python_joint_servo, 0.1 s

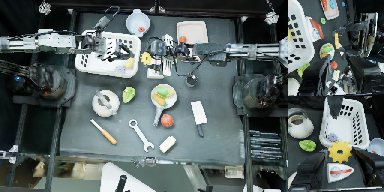R joints -11 0 24 3 9 -16, 85 36 195, 13 80 -58, 98 -2 19, 51. L joints 12 -28 44 -2 20 -71, 70 104 236, 15 -80 -58, -17 -60 78, 33. Camera -287 27 1003, 26 2 -97, 5 -100 0
right.servo_j([-0.183, 0.008, 0.420, 0.046, 0.166, -0.283])
right.gripper.move(0.051)
left.servo_j([0.215, -0.495, 0.763, -0.038, 0.348, -1.240])
left.gripper.move(0.033)

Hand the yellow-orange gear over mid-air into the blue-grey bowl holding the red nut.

right.gripper.move(0.036)
left.servo_j([0.219, -0.447, 0.754, -0.034, 0.309, -1.245])
left.gripper.move(0.032)
